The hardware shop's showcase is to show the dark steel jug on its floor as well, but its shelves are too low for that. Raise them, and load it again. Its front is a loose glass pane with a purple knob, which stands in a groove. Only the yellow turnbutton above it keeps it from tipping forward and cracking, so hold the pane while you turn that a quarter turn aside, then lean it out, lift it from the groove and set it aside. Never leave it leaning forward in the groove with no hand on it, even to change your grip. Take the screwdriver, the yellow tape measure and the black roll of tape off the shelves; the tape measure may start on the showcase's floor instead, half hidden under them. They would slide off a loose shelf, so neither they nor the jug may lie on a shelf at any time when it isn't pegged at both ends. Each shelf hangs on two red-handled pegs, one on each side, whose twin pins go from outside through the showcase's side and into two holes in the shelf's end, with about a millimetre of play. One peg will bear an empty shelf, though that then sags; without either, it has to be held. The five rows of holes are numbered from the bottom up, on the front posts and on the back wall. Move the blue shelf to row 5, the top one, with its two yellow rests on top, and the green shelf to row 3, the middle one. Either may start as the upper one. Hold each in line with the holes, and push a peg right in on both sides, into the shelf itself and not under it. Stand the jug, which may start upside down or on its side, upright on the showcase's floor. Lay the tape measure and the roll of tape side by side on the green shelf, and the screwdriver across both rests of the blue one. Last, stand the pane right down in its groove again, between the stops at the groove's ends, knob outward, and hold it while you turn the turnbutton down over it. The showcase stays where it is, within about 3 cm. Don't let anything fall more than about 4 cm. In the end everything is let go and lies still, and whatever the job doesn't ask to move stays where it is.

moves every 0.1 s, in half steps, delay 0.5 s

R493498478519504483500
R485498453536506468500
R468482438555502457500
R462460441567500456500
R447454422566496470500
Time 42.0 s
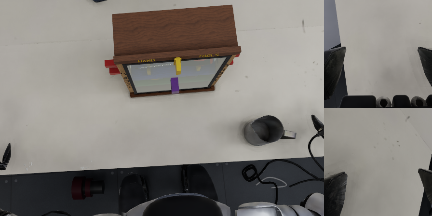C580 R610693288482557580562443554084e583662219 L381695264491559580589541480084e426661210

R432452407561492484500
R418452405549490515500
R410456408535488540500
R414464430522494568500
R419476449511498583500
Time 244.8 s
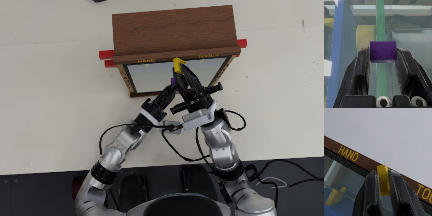C580 R504636297451451572586462533013e543688233 L506676297565499576500600501026e451687226

R492498494495490514500e506500500 Le500500500
R492498494493488522505
R492498494493488520500e500500496 Le500500500
R492498494493488520500
R492498494493488516500
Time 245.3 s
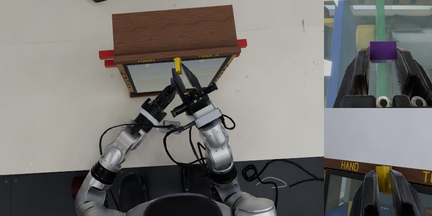C580 R504636297455448573588489546015e538688231 L506676297565499576500600501026e451687226

R492498494495490514500
R492498494497492508500
R492498494500494504500
R492498494500494504500
R492498494
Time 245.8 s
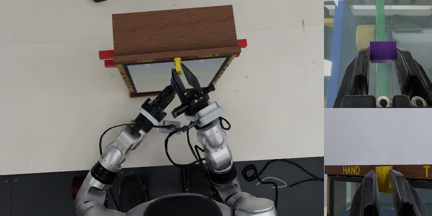C580 R505636297457447574587500550015e538689231 L506676297565499576500600501026e450687226

R492498494
R492498494
R492498495
R494500496
R496500496
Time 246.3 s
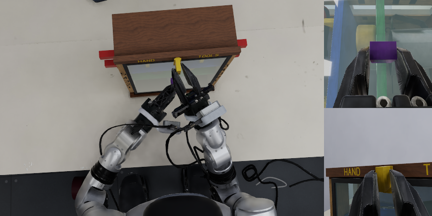C580 R505636297458447574586502551016e538689230 L506676297565499576500600501026e450687226

R496498498
R496498498500498500523 L498500500498498500525
R496500498500500500523 L498500500498498500525
R498502498500500498514 L498498496500500500519
L501488492
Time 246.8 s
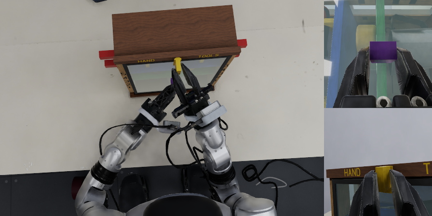C580 R505636297458447574586504551016e538689230 L506676297565499576500600501026e450687226

R509512489 L489488479
R516520477 L480488467
R520522467 L473486456
R518516463 L471482450504504496500
R518516465 L471480452504504496500
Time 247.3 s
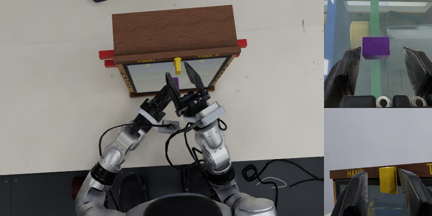C580 R504636296458446573585504553037e538689228 L504678298564502577499600498049e449687224

R516514465 L475478454506504496500
R512510473 L484480467506504496500
R509504481 L491482477504504496500
R505502488 L499484488504504496500
R502500494 L503488492
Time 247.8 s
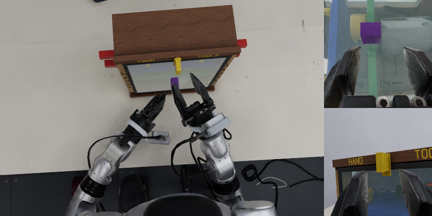C580 R508642290458448574586503551037e541689221 L497679289563504577498600497049e444685216

L504490494
L504492496
L504492496
L504496496
L502496498
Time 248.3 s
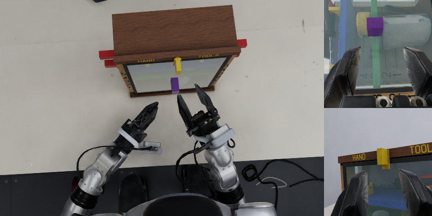C580 R510643286458447573585503552037e543689215 L493678285564502577498600499049e441683211

hold
hold
hold
hold
hold
